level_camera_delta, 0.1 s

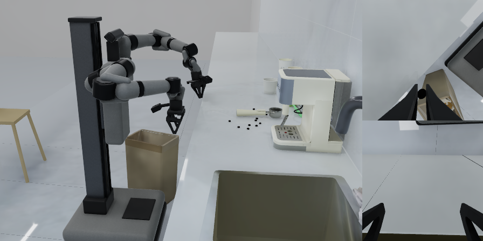R -23 588 1511, 0 100 -1, 13 1 99, 89. L 102 537 1851, 18 98 -11, -84 10 -53, 9. Camera 573, 0 34 94, 100 0 0

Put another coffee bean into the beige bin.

L415500547512499518494
